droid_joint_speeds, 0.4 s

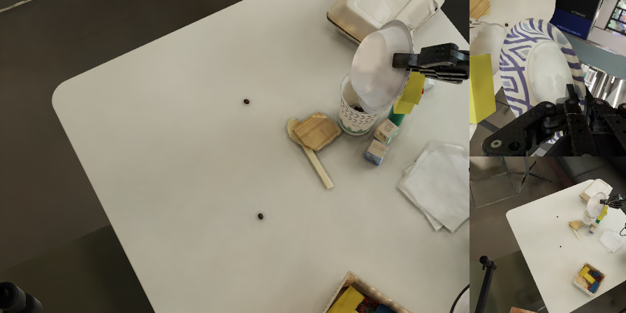R joints -49 54 34 -73 40 95 -47, 692 -82 245, 12 93 -34, -28 36 89, 9. Camera 121 81 1131, 39 6 -92, 16 -99 0

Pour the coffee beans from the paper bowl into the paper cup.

[0.01, -0.08, 0.00, -0.09, 0.00, 0.06, -0.02, 0.89]
